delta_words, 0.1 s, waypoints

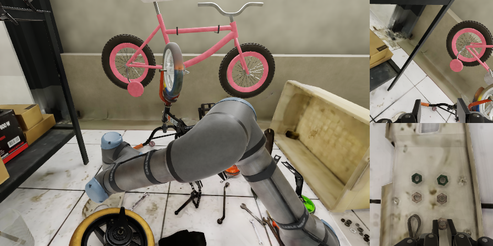R -329 669 637, -20 97 14, 98 20 -3, 15. L -384 -31 515, -18 55 82, 69 -52 50, 48. Camera 705, 0 45 89, 100 0 0

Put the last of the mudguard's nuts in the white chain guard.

R left 2 down 11 away 3 tipaway 0 close 15 L left 1 near 1 tipaway 0
